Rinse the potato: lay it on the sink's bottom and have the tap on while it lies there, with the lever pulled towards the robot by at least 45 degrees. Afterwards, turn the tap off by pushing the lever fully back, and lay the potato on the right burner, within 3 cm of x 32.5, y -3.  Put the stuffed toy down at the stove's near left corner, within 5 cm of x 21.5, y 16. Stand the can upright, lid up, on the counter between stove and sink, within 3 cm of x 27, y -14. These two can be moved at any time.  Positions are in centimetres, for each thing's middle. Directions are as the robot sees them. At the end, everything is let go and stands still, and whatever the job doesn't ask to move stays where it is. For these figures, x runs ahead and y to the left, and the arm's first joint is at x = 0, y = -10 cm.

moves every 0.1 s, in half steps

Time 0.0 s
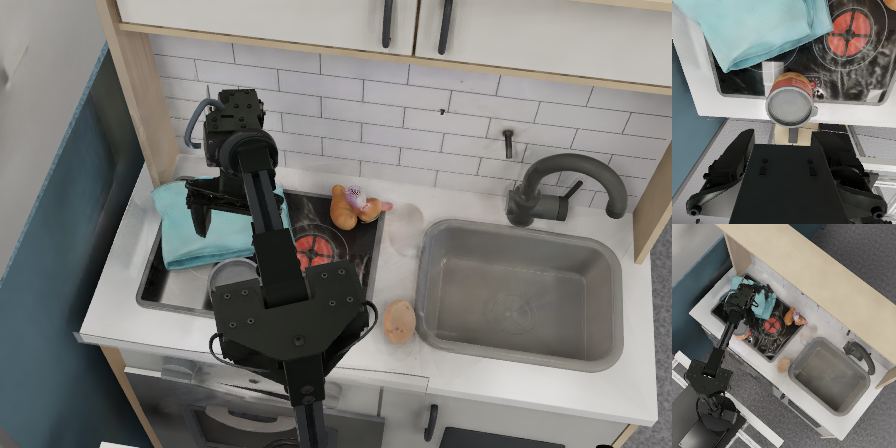C557 R473688374486597480402489514049

R531512495504498498500
R560522490510494495500
R591534485513496494500
R605534484514496492500
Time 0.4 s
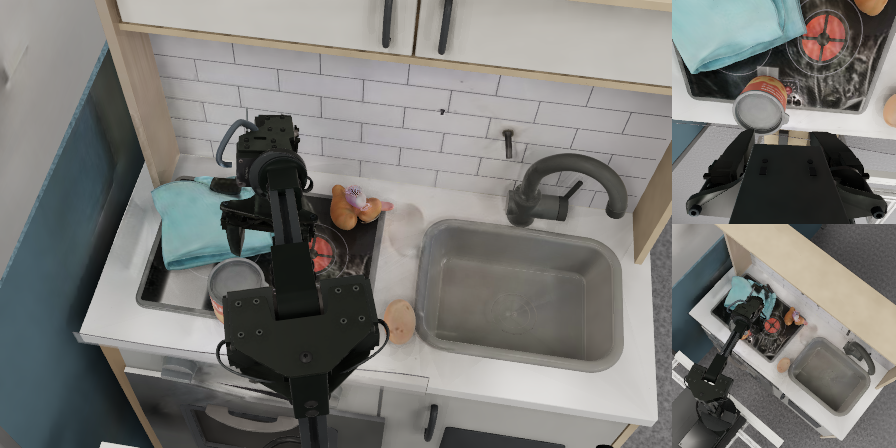C557 R482694372488598483401489510049

R613536484515496490500
R613536484515498490500
R609534482514498492500
R608534484512498491500
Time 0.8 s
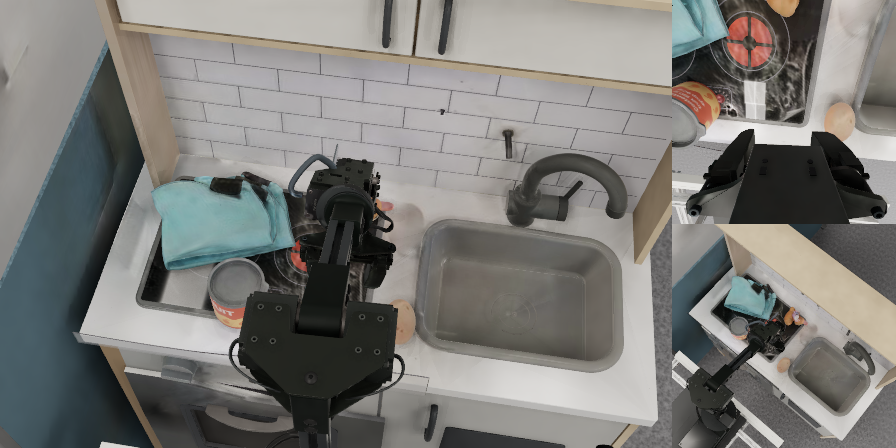C557 R505703368493600493400493505049

R589528484511498493500
R571524487509498494500
R541512494505498496500
R515502498
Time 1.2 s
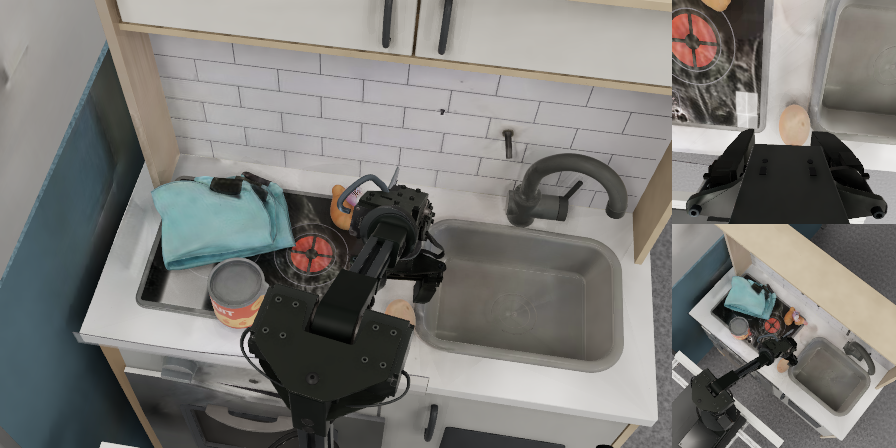C557 R517706366496600499400496505049

hold
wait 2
R504504498
R508506495
R507508492
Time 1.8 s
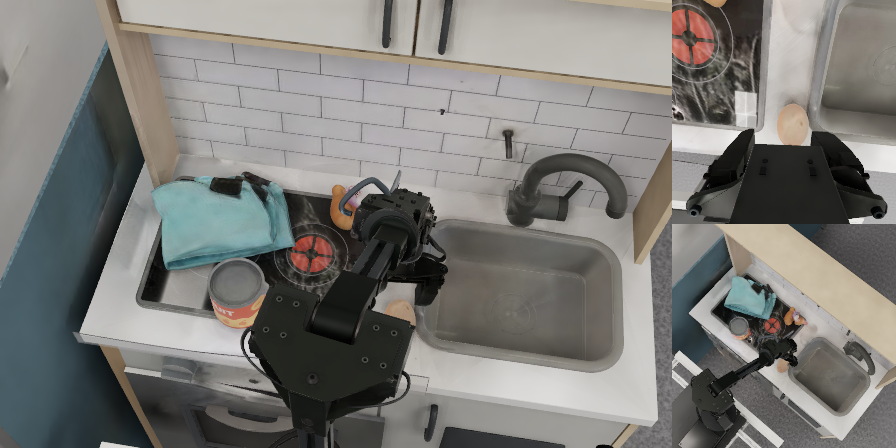C557 R517707366496600499400496504049

R510508492
R510508492
R509508494
R506510494
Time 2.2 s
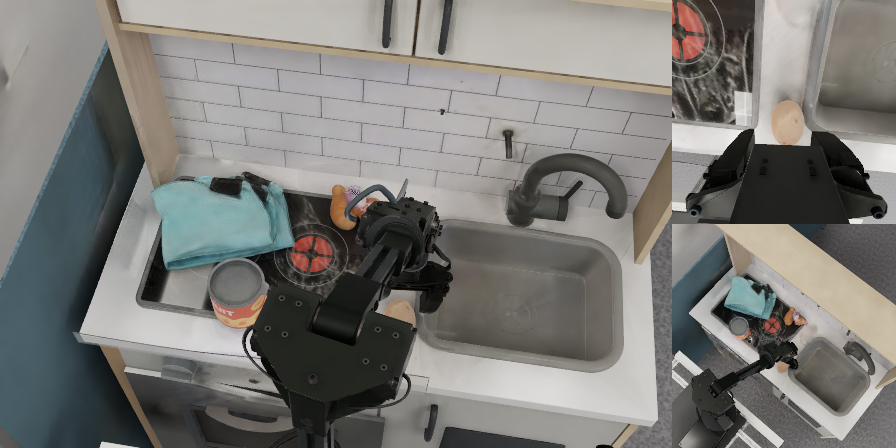C557 R518708364496600499400496504049

R506512494501498498500
R506512494
R503512495
R502516497
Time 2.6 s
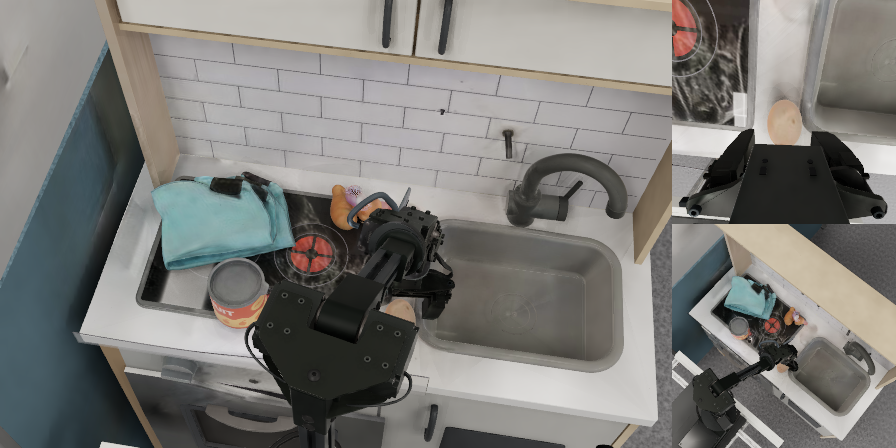C557 R519710363497600500400497504049

R503514499
R501514498
R502514501
R500514500
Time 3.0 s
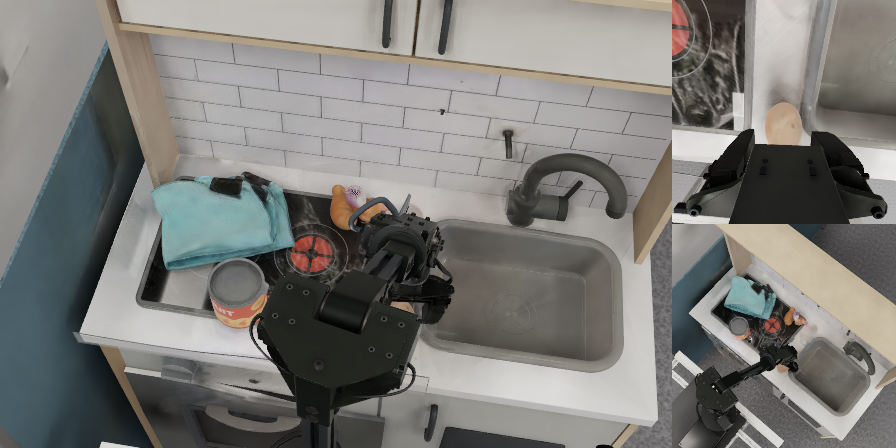C557 R519713363497600500400497504049

R500516500
R500516500
R500514500
R500514500
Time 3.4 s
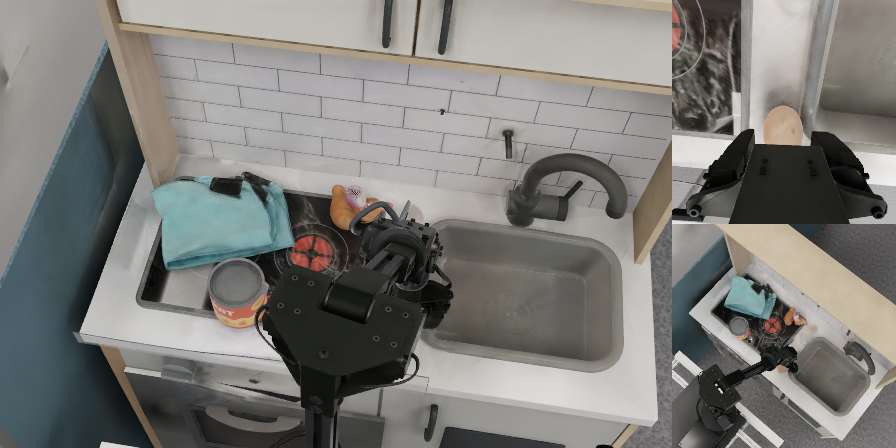C557 R519716363497600500400497504049

R499516502
R500514500
R498514499
R500516500
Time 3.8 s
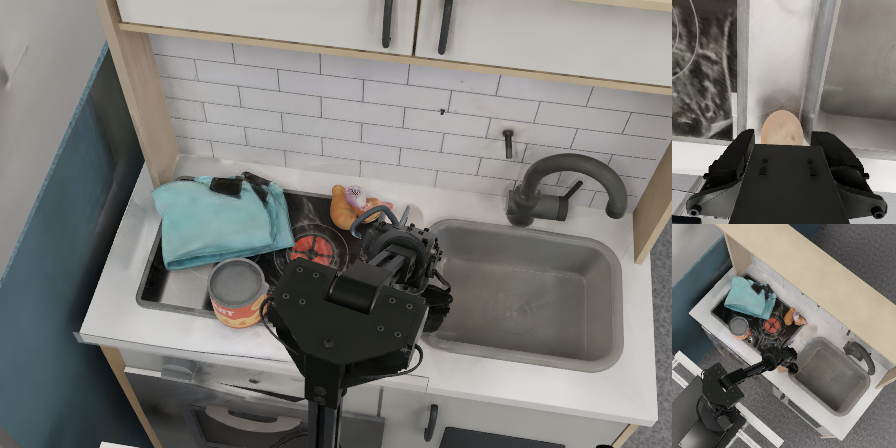C557 R520718363497600500400497504049

R500516500
R500514500
R497514501
R499514502
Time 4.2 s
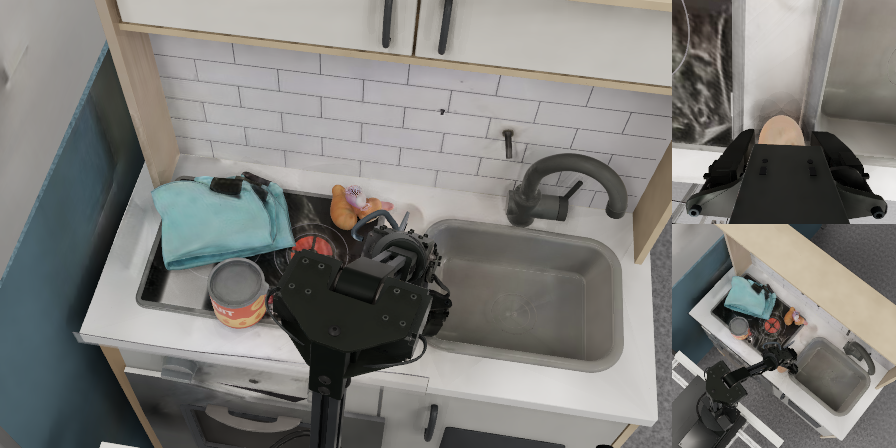C557 R520721363497600500400497504049

R500516500
R500500500
R500500500
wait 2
R500492500
R500482500
R500486500500500500460
R501492503500500500460
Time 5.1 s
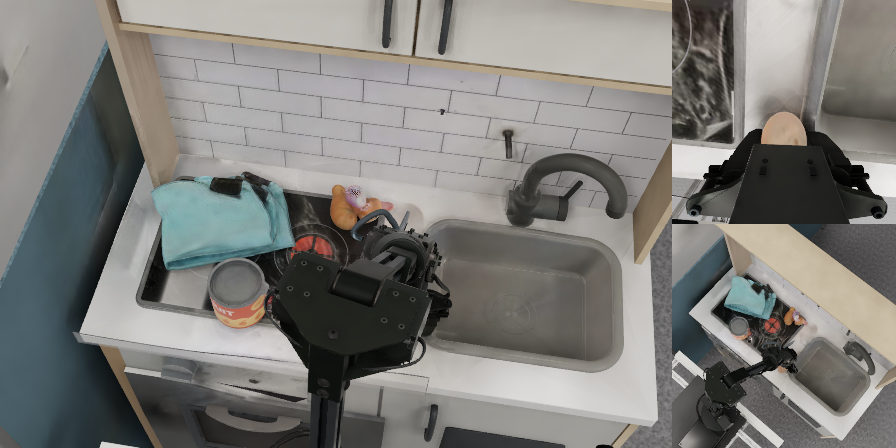C557 R520720362497600499400497504035

R501494503500500500464
R499496502500500500466
R499496502500500500466
R501496503503500499466
R501474503
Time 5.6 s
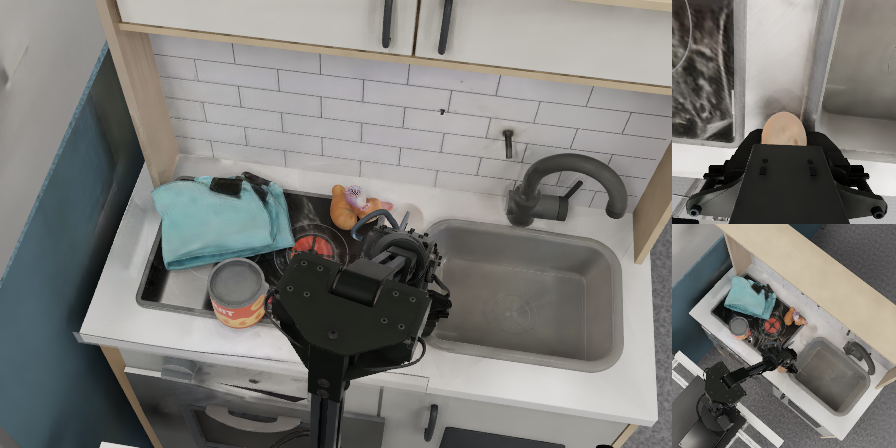C557 R519720362497600498400497504034

R500452504
R501440505
R505438508
R504458509
